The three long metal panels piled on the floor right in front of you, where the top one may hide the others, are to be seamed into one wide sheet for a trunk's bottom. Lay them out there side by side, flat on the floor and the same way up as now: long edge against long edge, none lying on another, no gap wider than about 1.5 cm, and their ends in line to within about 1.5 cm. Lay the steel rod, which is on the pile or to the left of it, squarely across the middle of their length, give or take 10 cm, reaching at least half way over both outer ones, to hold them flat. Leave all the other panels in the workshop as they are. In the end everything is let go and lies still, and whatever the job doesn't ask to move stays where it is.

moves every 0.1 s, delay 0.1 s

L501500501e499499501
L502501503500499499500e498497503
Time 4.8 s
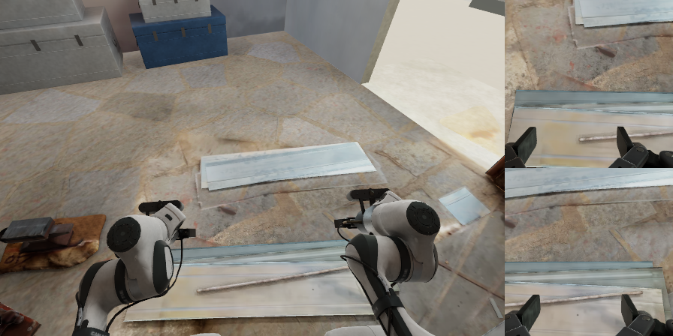C547 R581684355497588548600500505089e577637204 L430688346500589545600497506089e457635199

L505503506499497498500e495493506
L508504510499496496500e492489510
L511505513498495495500e489485513
L512506515498494495500e488483516
L515508517497493494500e486481519
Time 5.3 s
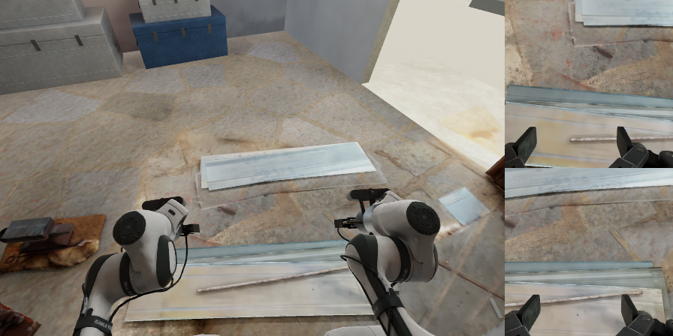C547 R581684355497588548600500505089e577637204 L433690350502590544599491513089e454631203

L518509519497492493500e485480523
L520511521496491493500e485478527
L523514523496490493500e485478531
L526516523495489492500e486478534
L530519523495488492500e488479537
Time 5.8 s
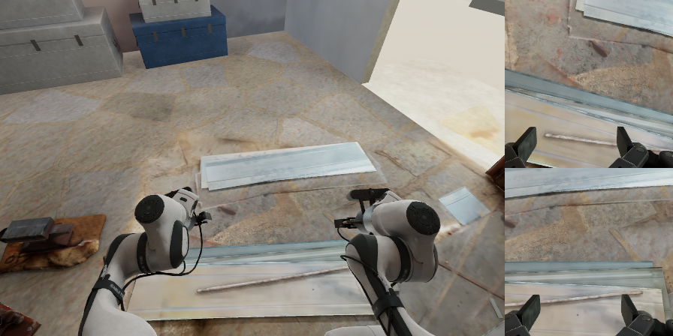C547 R581684355497588548600500505089e577637204 L443696359507592538593480531089e447621216

L531521523494487493500e490480541
L535524523494487493500e492481544
L538527523493486493500e495483548
L540530521493485493500e498486549
L542533518493485494500e502488550
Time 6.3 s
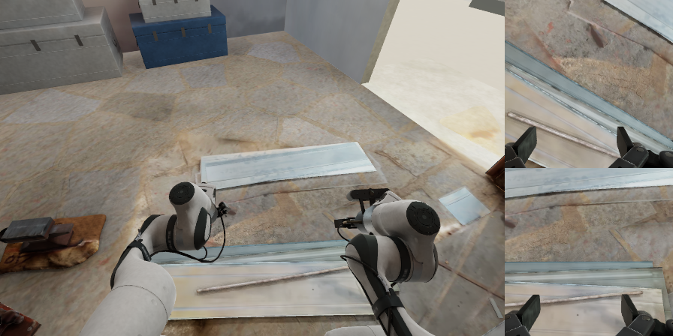C547 R581684355497588548600500505089e577637204 L461709370511595529579474555089e443612237

L544535516493485495500e506492550
L544538513493485496500e510495551
L546540510492484496500e514498551
L546543506492484497500e518502550
L546544503493484498500e522505547
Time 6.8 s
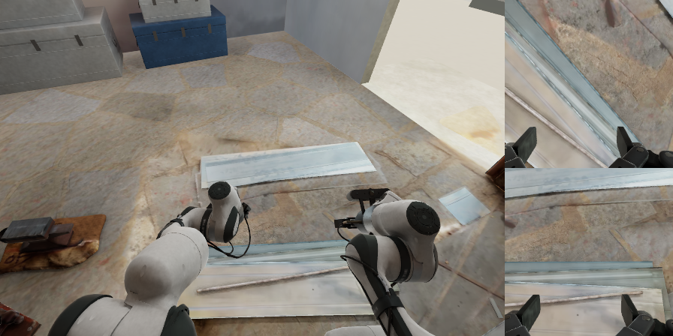C547 R581684355497588548600500505089e577637204 L484729375512597518557478579089e448609263

L546546499494484499500e525508545
L545547495494484499500e527511542
L542548492494484500500e529514539
L539547490494485500500e532517535
L537548487495486501500e533519531
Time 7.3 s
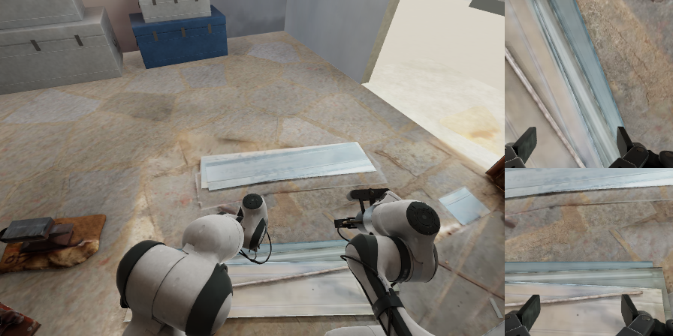C547 R581684355497588548600500505089e577637204 L507754372510599509531488594089e461614284

L533547485496486501500e532520527
L529545483496486502500e531521523
L528543481497487502500e531522519
L525541481497488502500e529522516
L520539481498489502500e527522513
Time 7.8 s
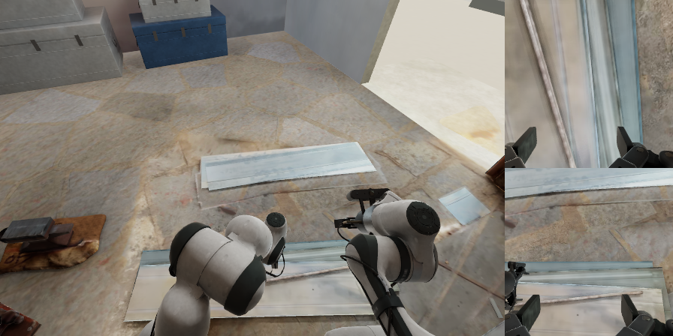C547 R581684355497588548600500505089e577637204 L522778362505600503506496600089e477625297

L518535481498490502500e525521510
L515531483498491502500e523519507
L512527485499493502500e520517505
L509522488499494501500e516515504
L506518490500495501500e512511502
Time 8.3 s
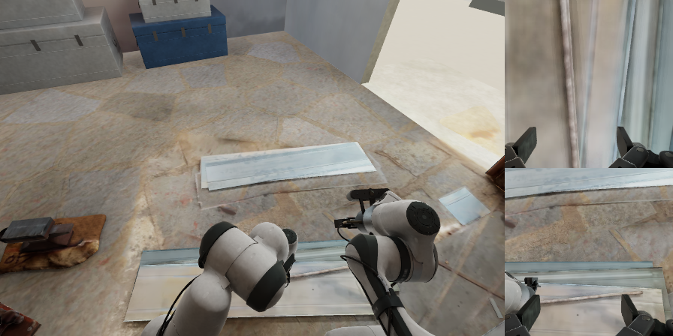C547 R581684355497588548600500505089e577637204 L530795352501600500490500599089e489634301

L505512493500496501500e509508502
L504507496e505505501
L502502499e502502500
hold
hold
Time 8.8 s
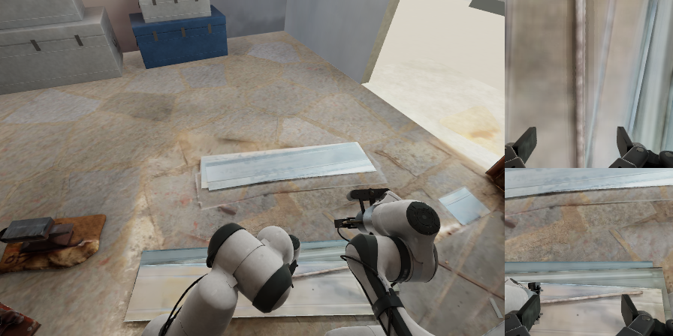C547 R581684355497588548600500505089e577637204 L531799349500600500485500599089e493638302

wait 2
L500512501500500500460
L500522501500500500460
L500522501500500500460
L502517501500500499464
L502510501499500499474
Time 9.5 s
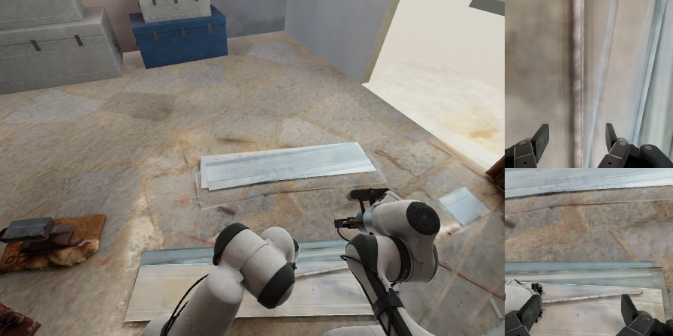C547 R581684355497588548600500505089e577637204 L531806350500600500485500599062e495643305

L501511500499500500483
L500512500500500500492
L502509500
L501506500
L501505500
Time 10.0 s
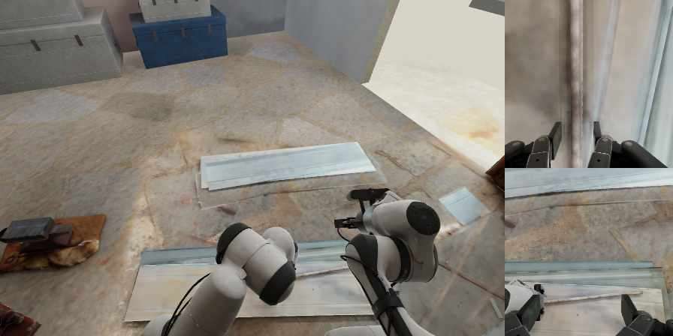C547 R581684355497588548600500505089e577637204 L531811350500600500485500599040e497646307

L501503500
L501504500500499500484
L501504500500499500484
L501504500500500500488
L501503500
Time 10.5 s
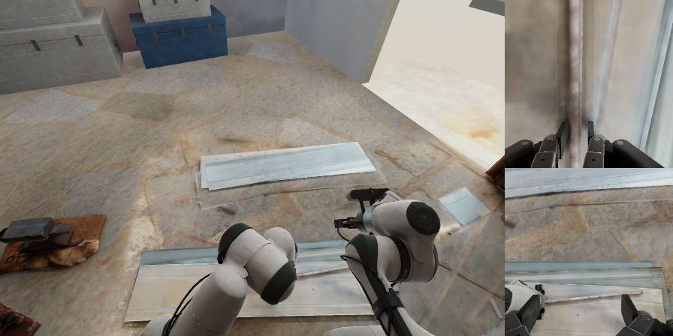C547 R581684355497588548600500505089e577637204 L531813350500600500485500599025e497648308

L501503500
L501504500
L501505499
L501506499
L501506500
L501506500
L501506500
L501506499
L501506499
L501506499
L501506499
L501506499
L501506499
L501506499
L501506499
L501506499
L501506499
L501504499
L501503499
L501501499
L501500499
L501500499500500500476
L501500499500500500476
L500500500500500500479
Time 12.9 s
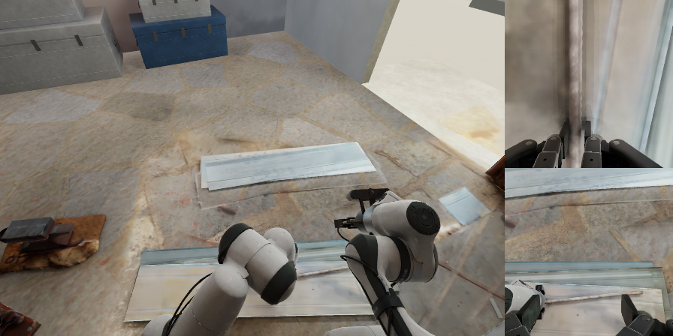C547 R581684355497588548600500505089e577637204 L531813350500600500485500599017e497648308

L499500501500500500487
L499500501500500500487
L499500501500500500487
L499495501
L499490501
L499480501
L501470501
L502463500
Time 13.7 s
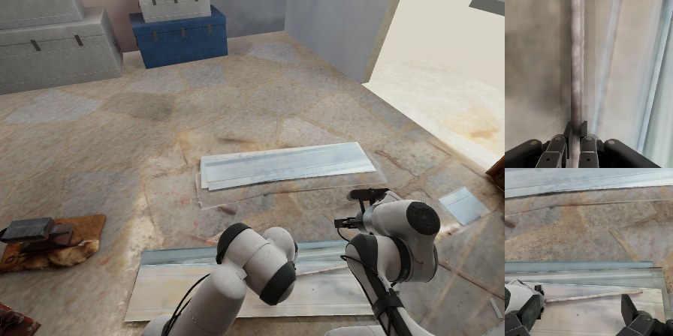C547 R581684355497588548600500505089e577637204 L531809350500600499485500599013e496645306

L501463499
L500465499
L500466500
L500479500
L501490500
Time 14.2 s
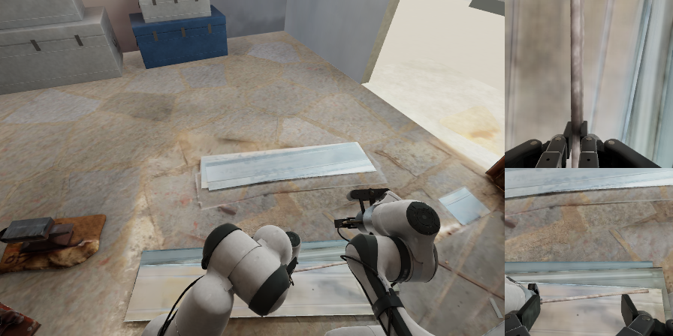C547 R581684355497588548600500505089e577637204 L531794350500600499485501599013e490634300

hold
L502498501
L503496502
L502496502
L502496502
L502496502
L502496501
L502496501
L502497501
L501497500
L502497500
L490497503500502500490
L478497506500505500490
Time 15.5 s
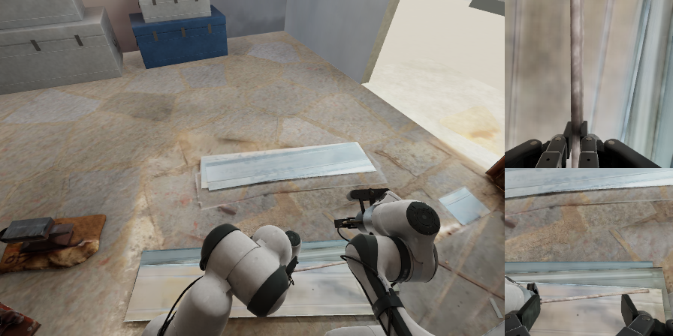C547 R581684355497588548600500505089e577637204 L531793350499600499486501599013e489633299

L466497509500507499490
L466496509501507499490
L469496507501507499490
L470497506500507499490
L468497508500508499490
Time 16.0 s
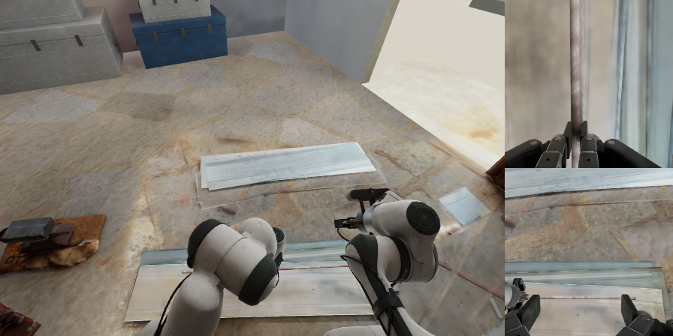C547 R581684355497588548600500505089e577637204 L514793354499600500497500600013e482631303

L466497509500508499490
L468496508501507500490
L470496507500507500490
L469496508500508500490
L467497509500507499490
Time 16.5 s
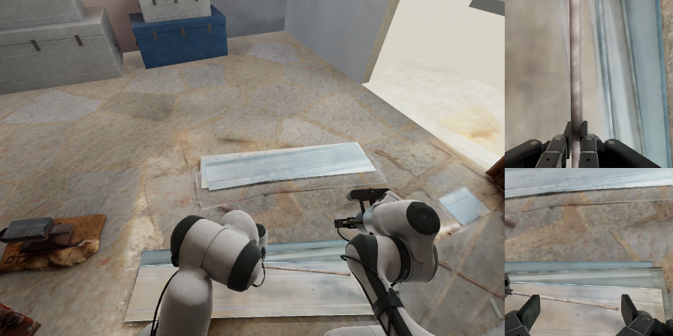C547 R581684355497588548600500505089e577637204 L497793358499600499511501599013e473629307

L467497508500507499490
L468497507501508499490
L469497508501508500490
L469497508500507500490
L468497508500507500490
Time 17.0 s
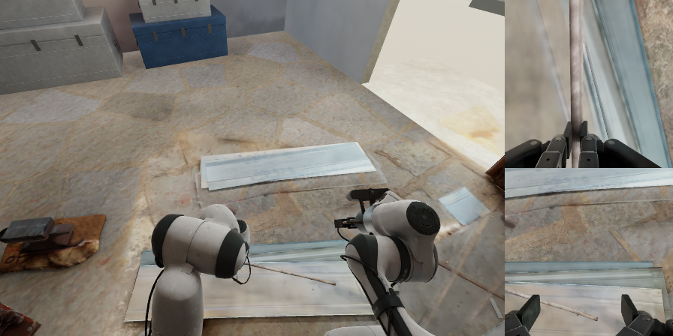C547 R581684355497588548600500505089e577637204 L479793362499600500524500597013e463628310

L468497509500507499490
L468497509500507499490
L468497508500508499490
L469497509500508500490
L469498509500507500490
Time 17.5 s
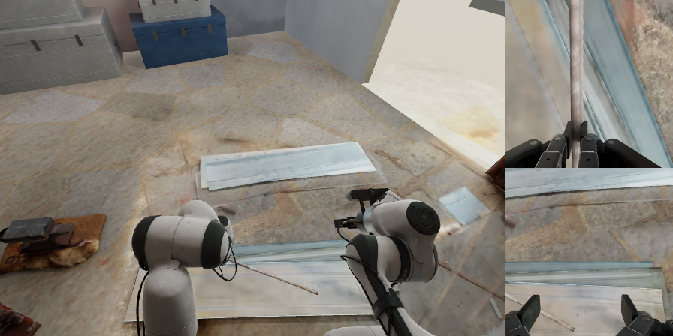C547 R581684355497588548600500505089e577637204 L461793367500600499537501593013e452628312

L468498509500507500490
L468499509500508499490
L468499509500508499490
L468498510500507500490
L469498510500507500490
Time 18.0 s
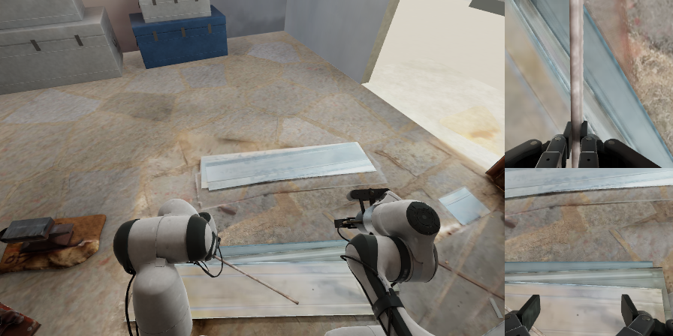C547 R581684355497588548600500505089e577637204 L444793371500600499549500587013e442629313

L469498510500507500490
L468499509500507500490
L467499509500507500490
L468498510500508499490
L468498510500508499490
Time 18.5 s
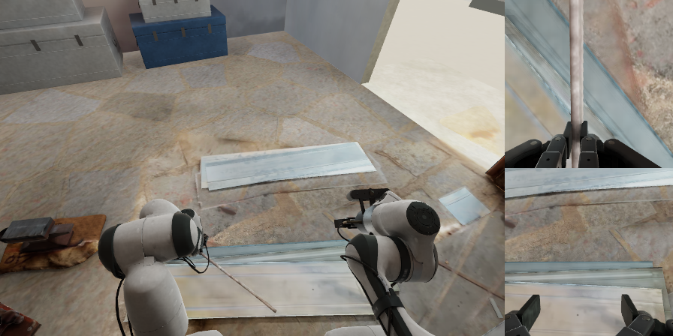C547 R581684355497588548600500505089e577637204 L426793375500600500560501580013e433631313

L467498510500507500490
L469499509500507500490
L470499510500508500490
L468498510500508499490
L466498510500507500490
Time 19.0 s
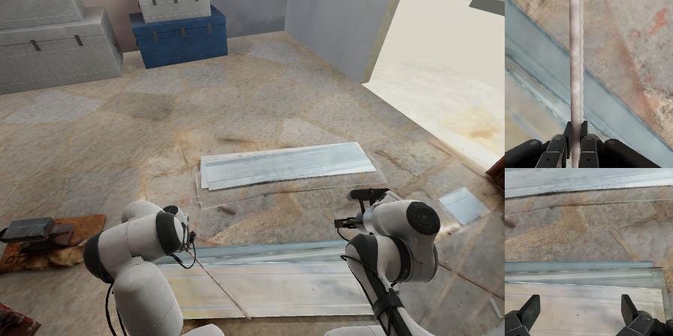C547 R581684355497588548600500505089e577637204 L409793379500600500571500571013e424634313

L468498510500507500490
L469499510500507500490
L469499510500507499490
L467498510500508499490
L467497510500508500490
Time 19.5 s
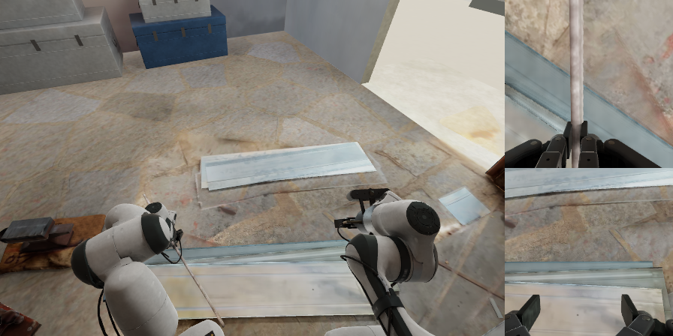C547 R581684355497588548600500505089e577637204 L391793384500600500579500561013e415638313

L468498511500507500490
L468498511500507500490
L467499509499508499490
L466499507499507499490
L467500504500507500490
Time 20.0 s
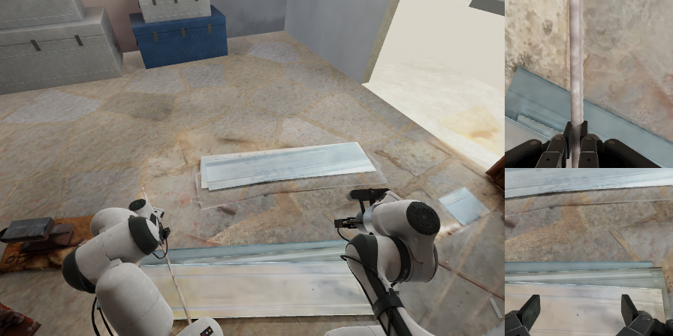C547 R581684355497588548600500505089e577637204 L374793387500600500587500550013e407644312

L467501502501508500490
L468503497500508500490
L468504495500507499490
L468504494500507500490
L469504493500508499490
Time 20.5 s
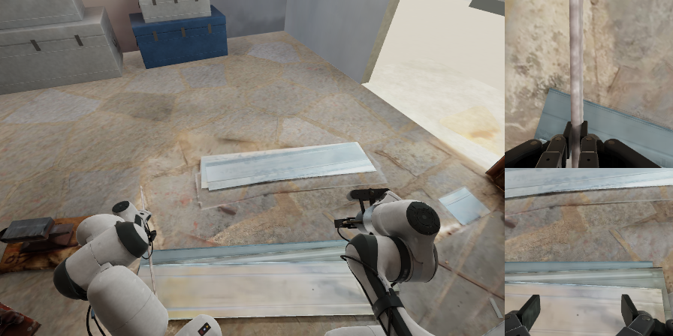C547 R581684355497588548600500505089e577637204 L356796386500600500593500537013e398650310

L469504492500508500490
L468504492500507499490
L468504492500507500490
L469504493500507499490
L482501497500504500490
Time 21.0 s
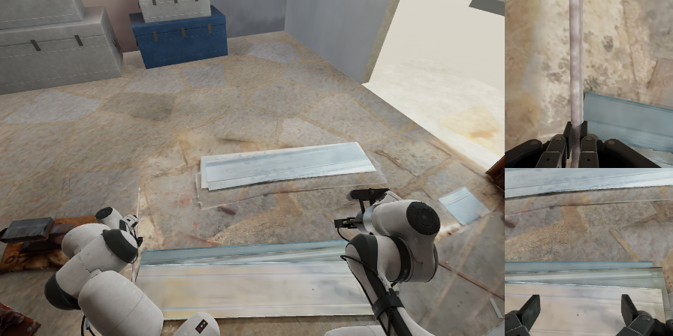C547 R581684355497588548600500505089e577637204 L339799380500600500597500524013e391656307

L485501498500504500490
L485501498500505500490
L480501496500505500490
L486500496
L493499499500502499490
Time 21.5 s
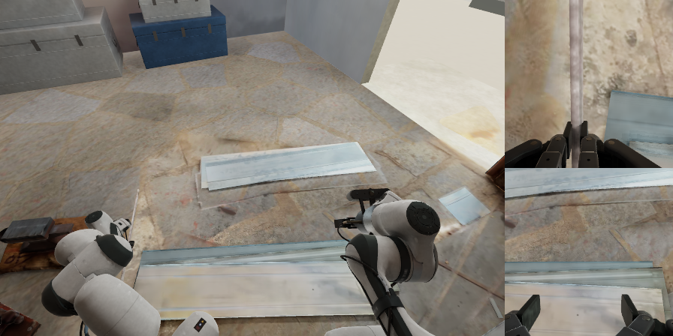C547 R581684355497588548600500505089e577637204 L329801377500600500599501517013e387661305

L494499502500502499490
L490500500500502500490
L490500498500502500490
L494499499
L494498501500502500490
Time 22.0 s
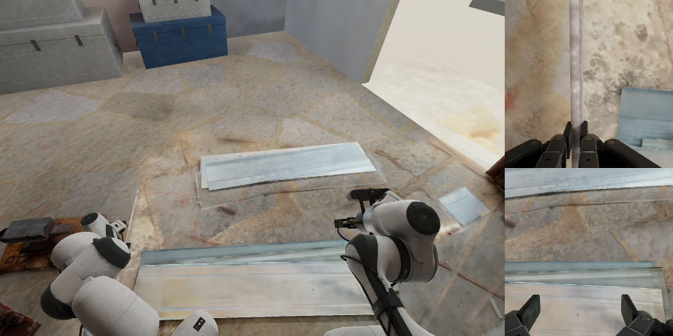C547 R581684355497588548600500505089e577637204 L325802376500600500599500514013e385663304

L493499500
L493499499500502499490
L496498500
L499497502
L501497503
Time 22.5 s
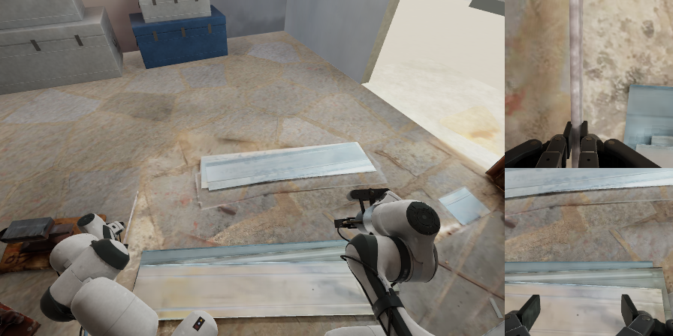C547 R581684355497588548600500505089e577637204 L323803375500600500599500511013e384665303

L501497502
L500498501
hold
hold
L488506496500503500490
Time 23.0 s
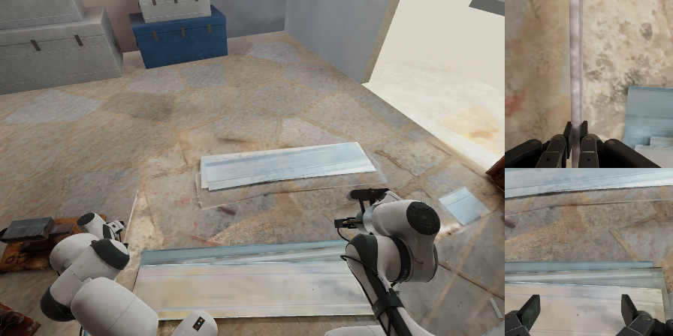C547 R581684355497588548600500505089e577637204 L323802376501600500599499511013e384666303

L476513492500507500490
L475523492500505500490
L486525496
L498521503
L499514504
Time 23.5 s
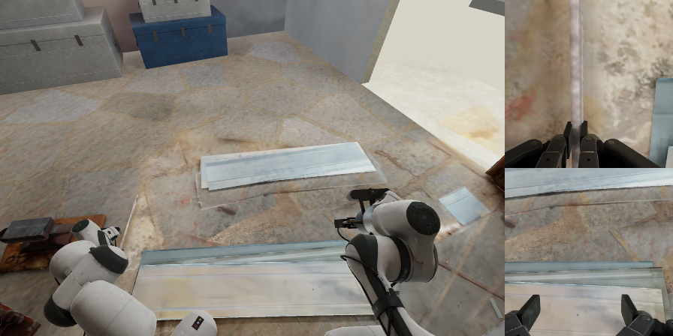C547 R581684355497588548600500505089e577637204 L316811373501600500600499506013e380675302

L496512500
L498512498
L499510501
L499505502
L498504501
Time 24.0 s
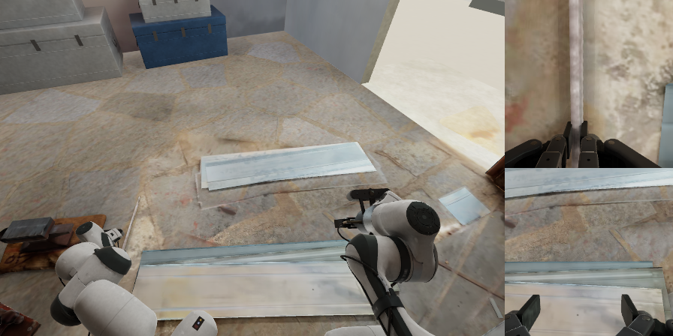C547 R581684355497588548600500505089e577637204 L315817373501600500600499506013e380680304

L499506500
L499509499
L499509500
L498504501
L499501501
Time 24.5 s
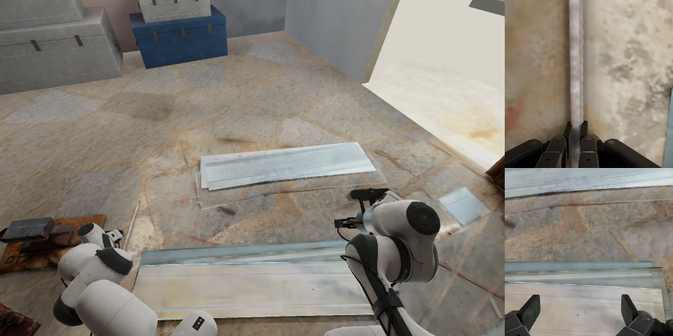C547 R581684355497588548600500505089e577637204 L315820373501600499600499506013e380682304

hold
hold
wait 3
L499501500500501501527
L499502500500501501527
L500502500500500500527
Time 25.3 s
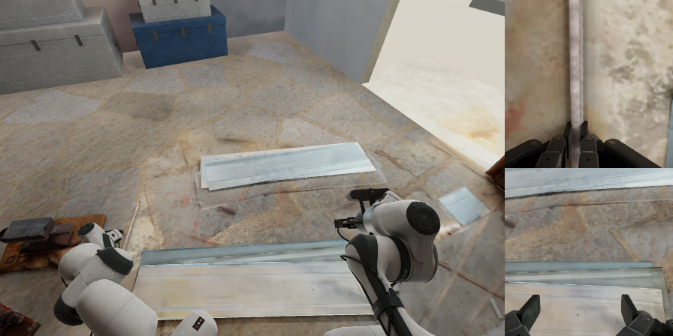C547 R581684355497588548600500505089e577637204 L315819374500600500600500505018e380682304

L503504498500499499517
L503490498500499499508
L502476498
L506467494500498499540
L511471489500496498540
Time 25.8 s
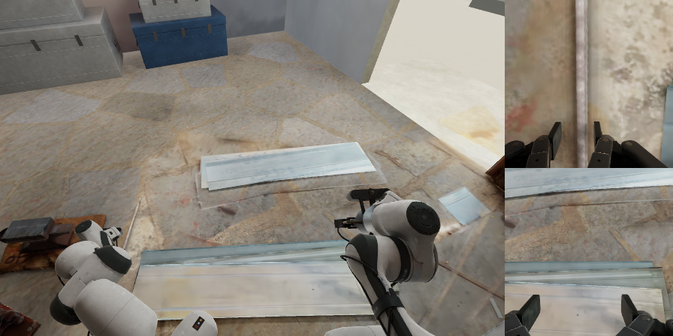C547 R581684355497588548600500505089e577637204 L314812374499600500600501506042e381677303

L519488481503489497540
L523498476505483496537
L527503471505482496528
L527502472504482496518
L528501473504481496510
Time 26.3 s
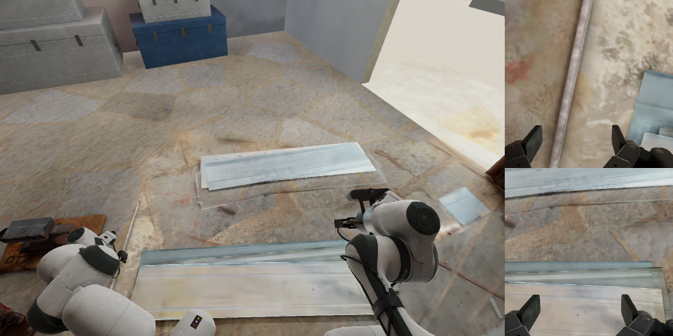C547 R581684355497588548600500505089e577637204 L322806363504600505595495530084e381662296

L528502473505481496500
L527503471505482496500
L527502472505482496500
L526501473504481496500
L527500473504481496500
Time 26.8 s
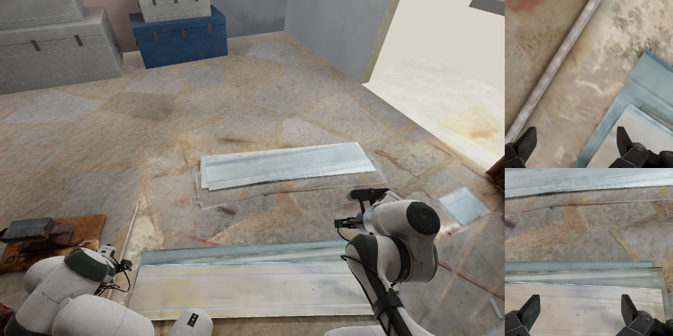C547 R581684355497588548600500505089e577637204 L334806349507599515579486560089e382652288

L527501473505482496500
L527501473505482496500
L527501472505481496500
L526500473505481496500
L527499474505482496500
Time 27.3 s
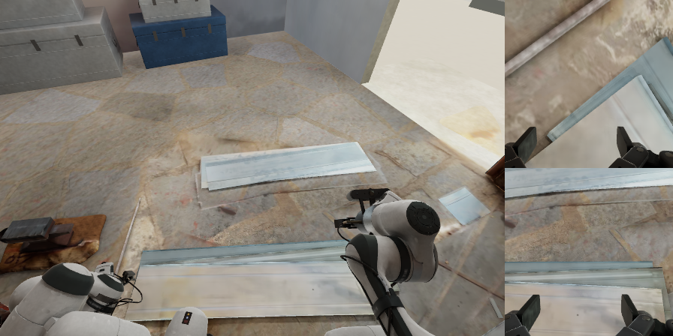C547 R581684355497588548600500505089e577637204 L346806335506597524552476582089e381646276

L526500473504482496500
L526500474504481496500
L526500475505482496500
L517500486504490498500
L514501488503491498500
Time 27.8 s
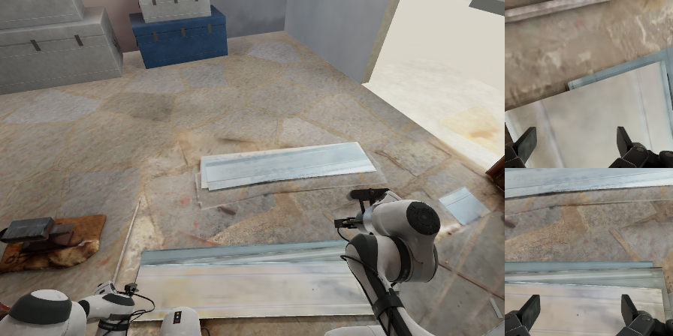C547 R581684355497588548600500505089e577637204 L357805322503594533522468592089e379645261

L513501490502489497500
L518500487503489498500
L512501489503493499500
L509500493502494499500
L508500496501495498500
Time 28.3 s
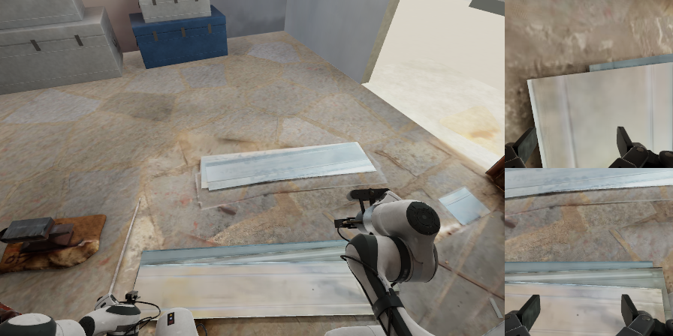C547 R581684355497588548600500505089e577637204 L363805315500593536507464593089e378648251

L510500496501495498500
L508500494502495499500
L507501495502495499500
L508501496502496499500
L507500497501496499500
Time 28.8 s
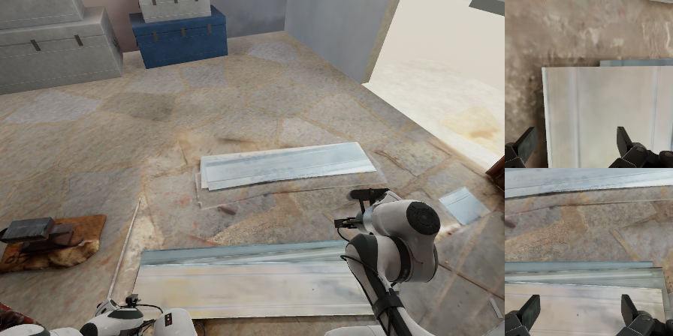C547 R581684355497588548600500505089e577637204 L365805312499593538498462593089e378649246

L506499498501497499500
L506500500
L503501501
L502501502
L502501502
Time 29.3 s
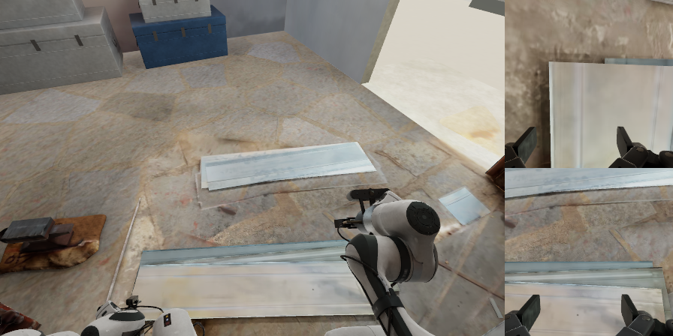C547 R581684355497588548600500505089e577637204 L367805311498592538495462592089e378649244

L502501502
L502501502
L502500501
hold
hold
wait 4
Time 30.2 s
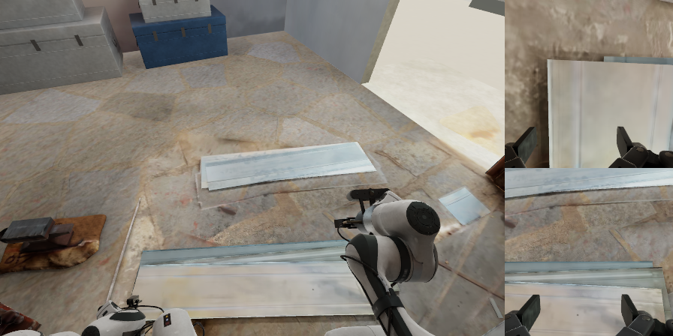C547 R581684355497588548600500505089e577636204 L367805311498592539495461592089e378650244

hold
R502501501e498498501
R508504503499503499500e493494505
R518509507498506498500e485487511
R528514511497509496500e478479519
R536517513496512496500e473475526
R543522512496514495500e471472533
R550527511495514495500e471470541
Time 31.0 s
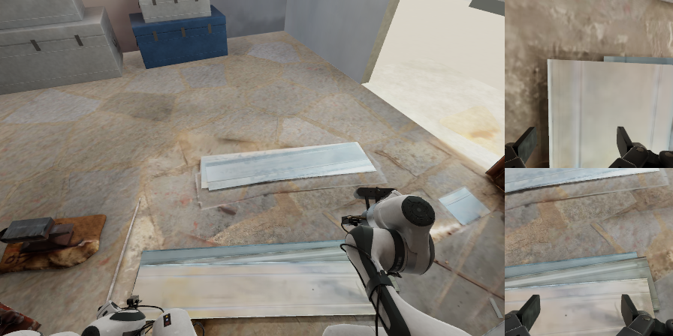C547 R594690358508590543599496490089e569629213 L367805311498592539495461592089e378650244

R556534508494515496500e474469550
R562540504493517497500e480469559
R565546498492517497500e488471566
R566552491492517498500e499475569
R565557484493518500500e511480571
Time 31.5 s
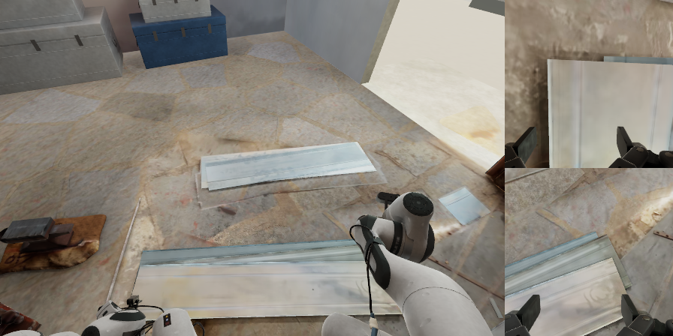C547 R625711359523594526592488462089e561614240 L367805311498592539495461592089e378650244

R563563477494517502500e524486570
R557568470494517504500e538492566
R550571465496517507500e551499559
R541572462498517508500e560506548
R531572461500517509500e567513535
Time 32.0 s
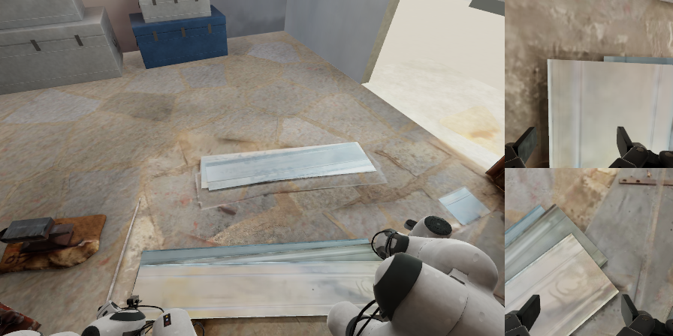C547 R654747342520598508576490435089e578610271 L367805311498592539495461592089e378650244

R521571461502517510500e571519521
R513567464505518510500e572525507
R506565466508520511500e575530491
R500566469510519511500e578537480
R496552483511518510500e564538473
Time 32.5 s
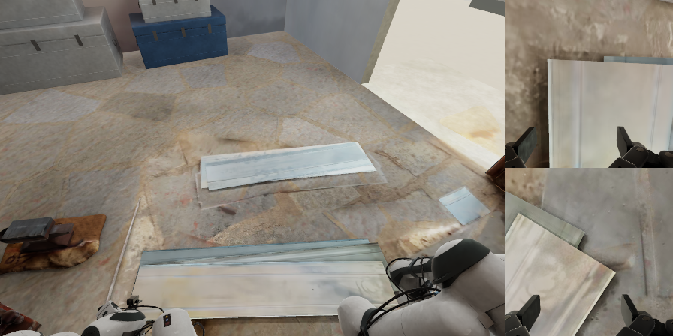C547 R661782321504599510550507414089e612620277 L367805311498592539495461592089e378650244

R494538490510517508500e547534467
R494532493511517507500e539534463
R494528497512516506500e534536461
R496521500511514505500e525533463
R499514502509512504500e516526470
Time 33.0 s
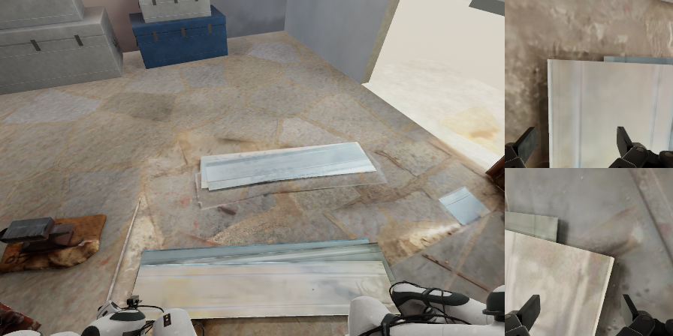C547 R658801316496596529519529406089e636639261 L367805311498592539495461592089e378650244

R499510504507510503500e511521476
R500507503505508501500e507516482
R501503503503504500500e503508490
R500500503e501502496
hold
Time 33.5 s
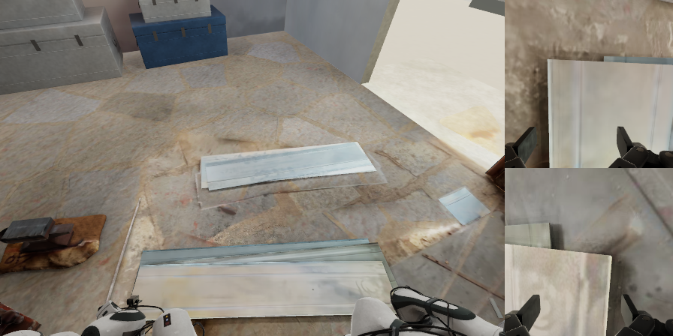C547 R657805317498592538505538408089e641648251 L367805311498592539495461592089e378650244

hold
hold
hold
hold
hold
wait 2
